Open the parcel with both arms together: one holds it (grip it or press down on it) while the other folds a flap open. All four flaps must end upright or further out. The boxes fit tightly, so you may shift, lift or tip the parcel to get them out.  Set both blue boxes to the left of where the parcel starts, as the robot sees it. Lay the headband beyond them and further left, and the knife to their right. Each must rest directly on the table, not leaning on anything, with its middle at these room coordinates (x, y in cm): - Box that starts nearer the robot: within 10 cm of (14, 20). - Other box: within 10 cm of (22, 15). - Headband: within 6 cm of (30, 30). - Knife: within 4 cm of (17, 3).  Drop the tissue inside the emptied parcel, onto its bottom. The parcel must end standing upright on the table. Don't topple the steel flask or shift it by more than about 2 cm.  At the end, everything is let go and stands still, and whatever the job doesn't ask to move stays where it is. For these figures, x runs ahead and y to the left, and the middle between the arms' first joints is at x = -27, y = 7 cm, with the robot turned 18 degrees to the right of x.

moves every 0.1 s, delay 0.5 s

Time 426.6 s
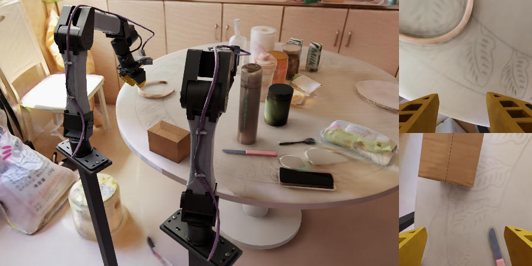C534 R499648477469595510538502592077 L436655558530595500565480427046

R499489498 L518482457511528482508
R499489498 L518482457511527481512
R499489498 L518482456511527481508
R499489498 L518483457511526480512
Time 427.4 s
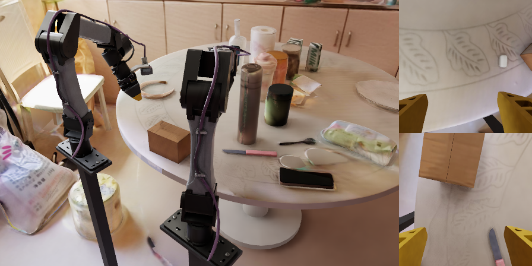C534 R499648477469595510538502593077 L442652534549587491519479404071

R499497498 L515484454509525479506
R499500498 L514494459506520475500
R500500498 L514504464502516472500
R500500498 L513514470498511469500
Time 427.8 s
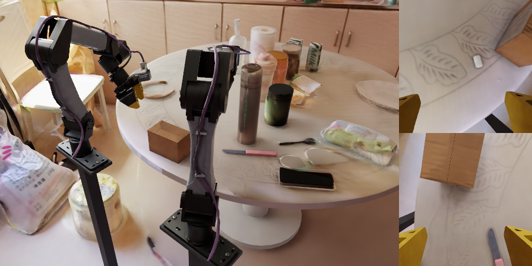C534 R499646477469594513538500593077 L446651520559579483489487401088

R500500498 L514514477498509468500
R500501498 L514504489500505473500
R500500498 L515500493500503474500
R500501498 L515497495500502475500
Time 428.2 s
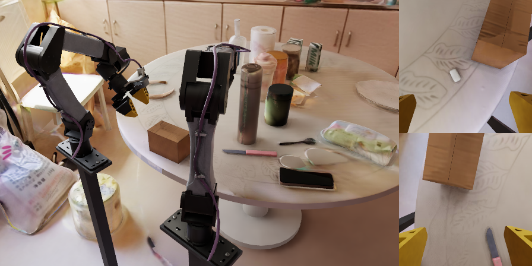C534 R499645477469594514538499593077 L448655508568568473469493405092

R500501498 L513501492498502477500
R500501498 L511499493497501480500
R500500498 L511495496499501482500
R500501498 L511492497498500484500
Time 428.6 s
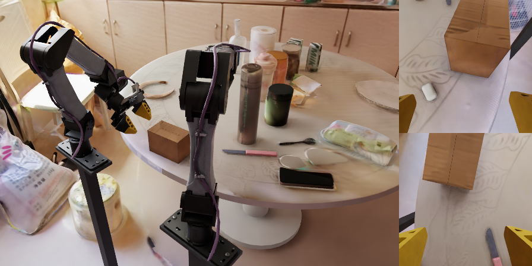C534 R499645477469594514538499593077 L450662502578553466463496407092

R499501498 L510492496497500486500
R499501498 L509492494495500487500
R500500498 L509493493494500488500
R500501498 L509493492494500488500
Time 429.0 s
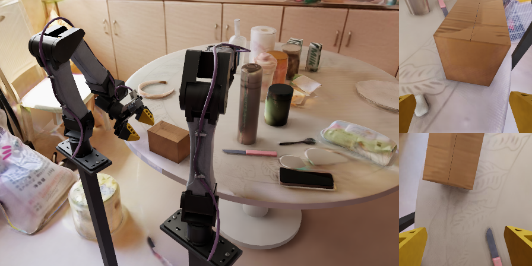C534 R499645477469594514538499593077 L452666500584541464461499408092

R500501498 L507491494495501490500
R500500498 L506488497496501492500
R500501498 L504487499497501493500
R500500498 L503488498497501494500
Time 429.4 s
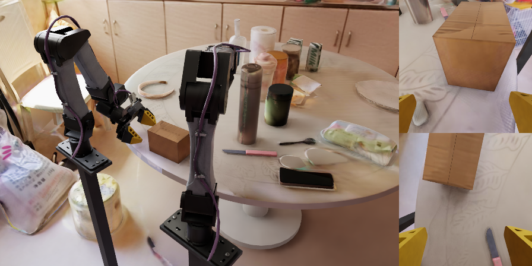C534 R499645477469594514538499593077 L454667499587534464462500407092

R499500498 L503489497496501494500
R500501498 L503489497496501495500
R500501498 L502489496496501495500
R500500498 L502489495496501495500
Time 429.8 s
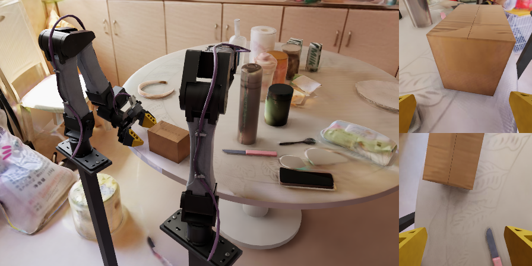C534 R499645477469594514538499593077 L455668498588531464462500407092

R500500498 L501490495496501495500
R500501498 L501490495496501495500
R500501498 L501490494496502496500
R499500498 L501490494496502496500
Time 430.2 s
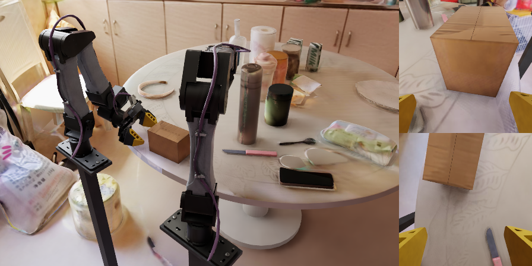C534 R499645477469594514538499593077 L455667498588531465463501407092

R499501498 L501490494496501496500
R500501498 L501490494496501496500
R500500498 L501490494496501496500
R500500498 L501490494496502496500
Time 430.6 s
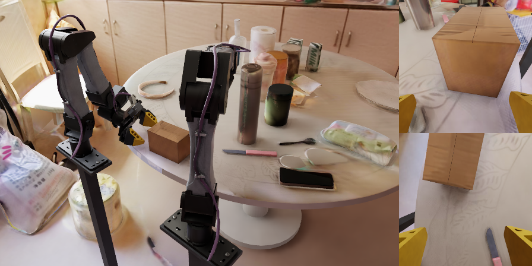C534 R499645477469594514538499593077 L455667499588530465463501407092

R500500498 L501490494496502496500
R500501498 L501490494496502495500
R500500498 L501490495497502495500
R499501498 L501490495497502495500
R499500498 L501490495497502495500
R500501498 L501490495497502496500
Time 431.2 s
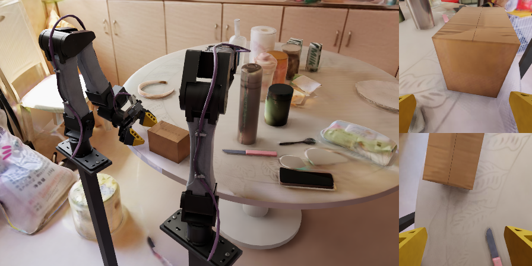C534 R499645477469594514538499593077 L455667499589530465463500407092

R500501498 L501490495497501496500
R500500498 L501490495496501496500
R500500498 L501490495497502496500
R498509499 L506489492498505493500
R496518500 L511488490500508490500
R495527502 L514489487500510490500
R495527507 L513490488498510491500
R496522512503501499500 L510490491497508493500
R498520514503502499500 L510490492496507494500
R499520513502503499500 L511488494497507493500
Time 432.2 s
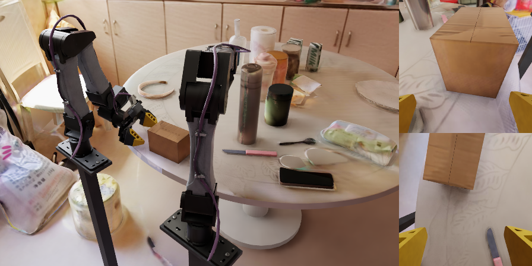C534 R498648475468594511538502593077 L457667497587529461459503409092

R499520512501503499500 L512488496498507493500
R499519510 L511487498498506493500
R500516509 L510488498497505495500
R501514508 L509490496495505496500
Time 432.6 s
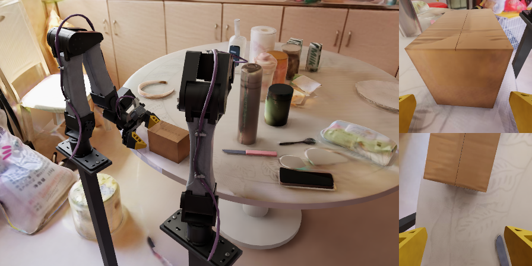C534 R497653475468594511537501593077 L459668494585527455453503412092

R501513507 L509492495494506498500
R501513506 L510493495494506498500
R500513506 L508491497495505498500
R500513506 L505490497495503498500
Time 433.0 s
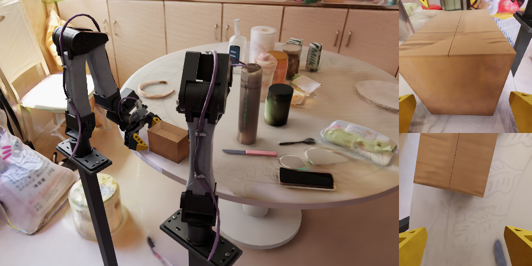C534 R496655476468594513537500593077 L461669492583526451448504415092

R501513505 L503489499495502497500
R501513505 L503489498495502497500
R501513505 L503489498495502497500
R501513505 L503489498495502497500
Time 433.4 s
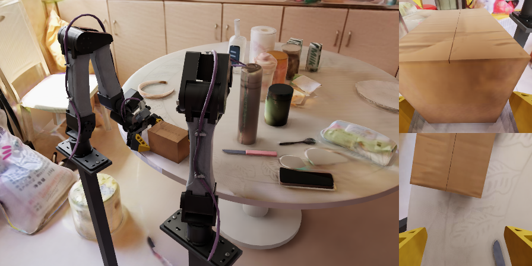C534 R496655477468594514538499593077 L463670491580526447444501417092

R501513505 L503489498495502497500
R501510504 L503489498495502497500
R501506503 L502491499496502497500
R501502502 L502492499497501498500
R501501501 L502492499497501498500
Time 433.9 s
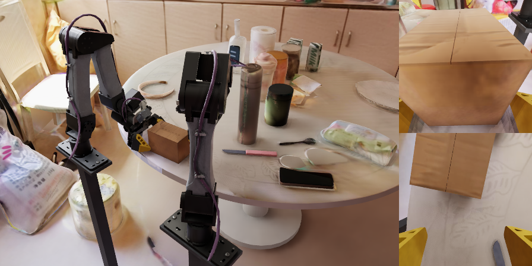C534 R496656477468594513538500593077 L463670491580526446444501417092

L501493498497501498500
L501493498497501498500
L500493497497501498500
L500493497497501498500
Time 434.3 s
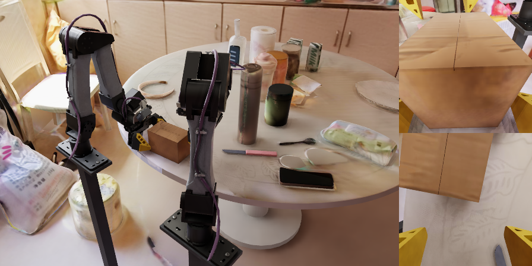C534 R496658478468594513539500592077 L464669491580525446444501417092

L500493497498502498500
L500493497498502498500
L501493498498501498500
L501493498498501498500
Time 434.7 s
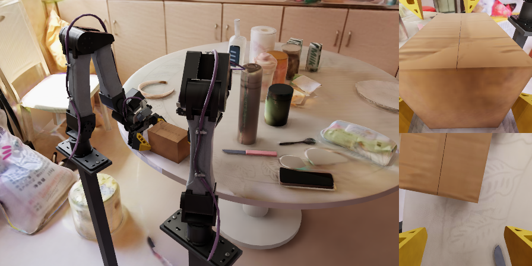C534 R496658478468594513539500592077 L464669491580525446444499417092

L501493498498501497500
L501493498498502498500
L500493497498502498500
L501493498498502498500
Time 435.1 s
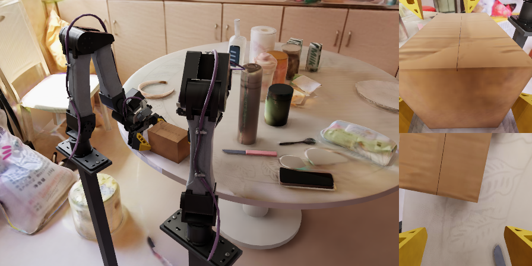C534 R496658478469594513539500592077 L464669491580525446444499417092

L501493498498502498500
L501493498498501498500
L500493497498501498500
L500493497498502498500
L500494496498502498464
L500493497498502498464
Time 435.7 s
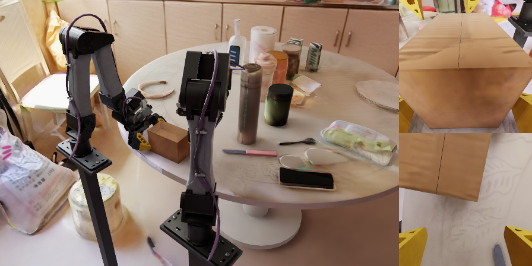C534 R496658478469594513539500592077 L464669491580525446444500417092

L500493497498501498481
L500493498498501498485
L500493498498501498485
L500494497498501498485
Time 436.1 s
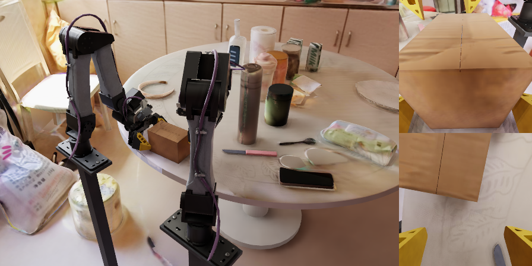C534 R496658478469594513539500592077 L464669491580525446444499417074

L500493498498501497490
L500493497498501498490
L500494497498501498490
L500494497498501498490
L500494497498501498490
L500494497498501498490
L500494497498501498490
L500494497498501498490
L500494497499501498490
L499494498499501497490
L499494498499501497490
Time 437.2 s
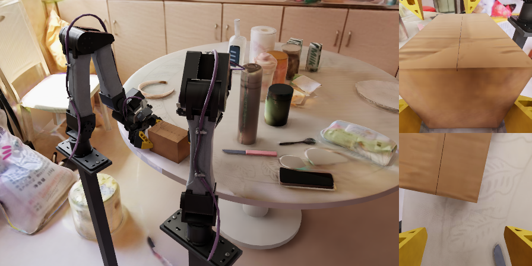C534 R496658478469594513539500592077 L464669491580524446444499417072

L499494498500501497490
L499494498500501497490
L499494498500501497490
L499494498499501497490
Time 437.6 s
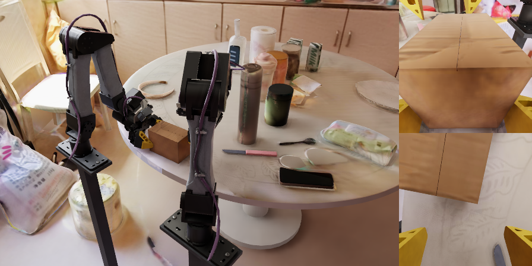C534 R496658478469594513539500592077 L464669491580524445444498417072

L499494498500501497490
L499495498500501497490
L499495498500501497490
L499495498
L499495498
L499495498
L500495499
L500496499
L500497500
L500498500
L501498501
L501498501
R497501501 L501500501
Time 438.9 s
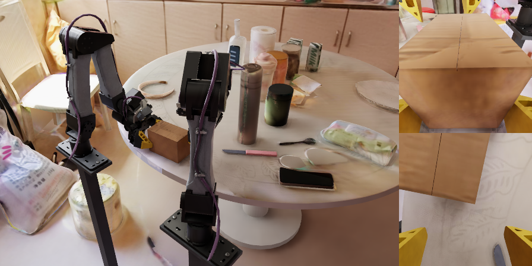C534 R496658478469594513539500592077 L464668490580523445444497417072

R494501502 L501502501
R492502503 L501503501
R492503503 L500505501501500500490
R493503503500502500500 L500507500
R494503503 L500508500
R497501503 L500508500
R500501503 L500506500
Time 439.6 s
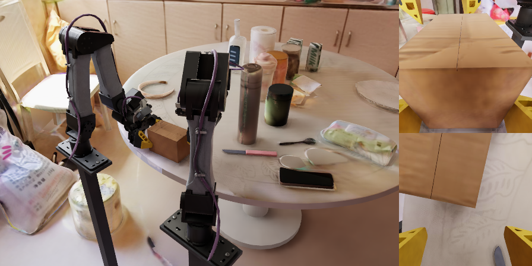C534 R494658478469594512538500592077 L464668491580522445444499417072

R501500502 L500505500
R501500502 L499505500
L499505499
L499505500
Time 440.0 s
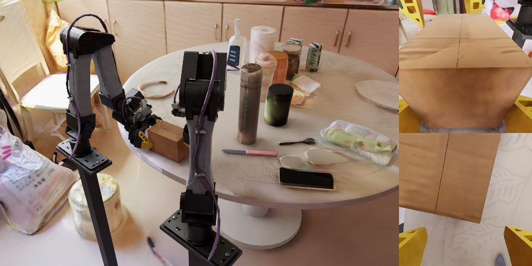C534 R492659479469594512539501592077 L464668491580522445443499418072

L499505500
L500505500
L499505499
L499505499
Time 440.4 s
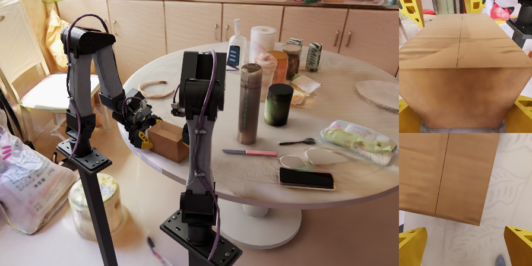C534 R492659479469594513539501592077 L464668491580522445443500418072

L499505500
L500505500
L500505500
L500505500
L500505500
L500505500
L500505500
L500505500
L500504500
L500504500
L500504500
L500504500
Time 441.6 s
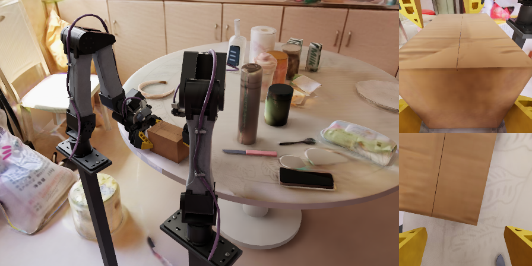C534 R492659479469594513540501592077 L464669491580522445443500418072

L500504500
L500504500
L500504500
L500504500
L499504500
L499504500
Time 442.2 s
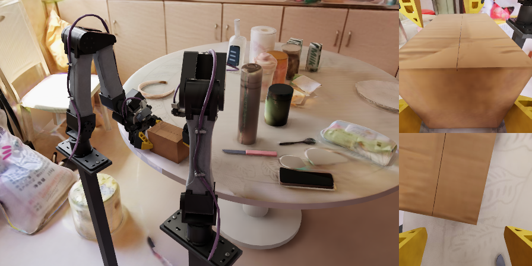C534 R492659479469594513540501592077 L464669491580522445443500418072

R495499505 L499504500
R489498510501501500500 L499504501
R484497515 L499504500
R483494519 L499504500
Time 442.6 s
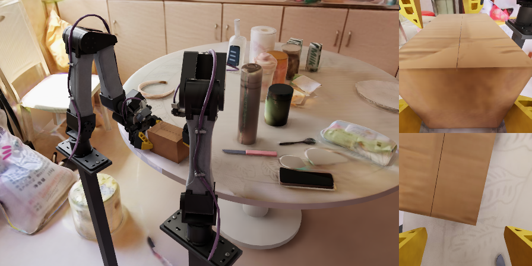C534 R492660479469594512540501592077 L464669491580521444443500418072

R489488516 L499504500
R493483514502502501500 L499504500
R492477514504502503500 L499504500
R492472513505501504500 L499504500
R489471509506501504500 L499504500
R486470505506501504500 L499504500
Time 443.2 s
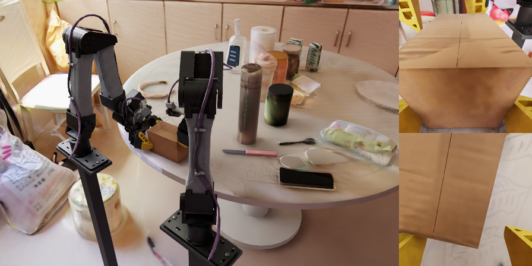C534 R488660480471595509539503592077 L464669491580521444443500418072

R477475494507504506500 L500504500
R469477485508507507500 L499504500
R459480474507509508500 L500504500
R455486470506511508500 L500504501
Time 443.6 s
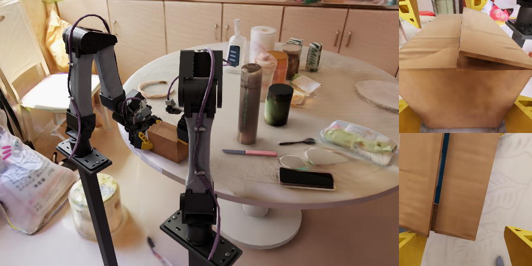C534 R489657481473596507540504591077 L464669491580521444443499418072

R458490475505512508500 L500504501501500503490
R461491470502512508500 L500504502501499503490
R468489471503514505500 L501504503501499503490
R476489477503513504500 L501504503501499503490
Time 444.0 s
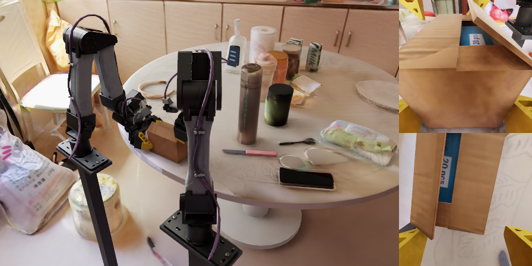C534 R483654475475596513545500589077 L464669490580520444443500418072

R480490478504510503500 L501504503501499503490
R482493478504508502500 L501504503501499503490
R482500476503506501500 L501504503501499503490
R482503477503505501500 L501504503501499503490
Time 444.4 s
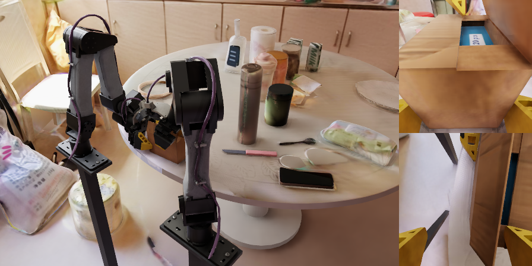C534 R470653464472595515552502585077 L464669490580520444442500418072

R496498502505505502500 L501504503501499503490
R508490525506505504500 L501504503501499503490
R512486535508504505500 L501504503501499503490
R513485542508501505500 L501504503501499503490
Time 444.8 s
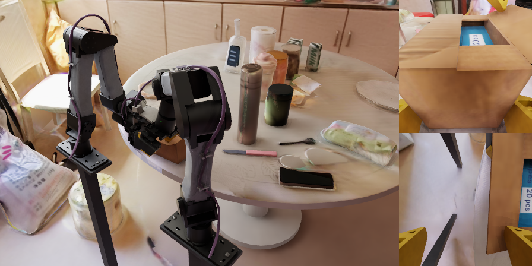C534 R463653455471595516555503583077 L464669490580520444442500418072

R510486544508497506500 L501503503
R512487548508496506500 L501503503
R514488549508496507500 L501503503
R515488547509495507500 L501503503
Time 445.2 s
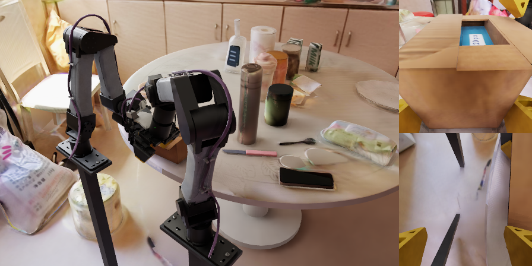C534 R465653458472594518561503579077 L464669490580520444442499418072

R514489544509495507500 L501503503
R515494543508495506500 L501503502
R515498542508495506500 L501503503
R511504532507496505500 L501503503
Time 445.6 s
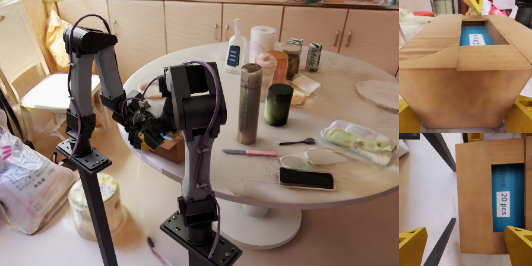C534 R470653470470593520562503579077 L464669490580521443442499418072

R506508521507496504500 L501503503
R500508514506496503500 L501503503
R499510511506496503500 L500503502
R502514509504497502500 L501503502
